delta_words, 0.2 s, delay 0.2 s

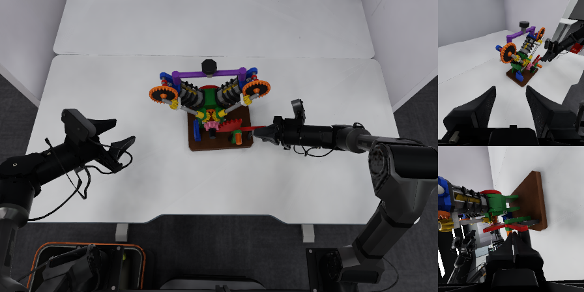R 126 749 358, -89 38 24, 37 92 -9, 0. L -221 612 290, 58 49 65, 74 1 -67, 59. Camera 849, 1 92 39, 100 -2 0

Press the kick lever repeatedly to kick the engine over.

R right 1 down 24 near 3 tipnear 1 cw 1 tipright 1 L right 0 open 1
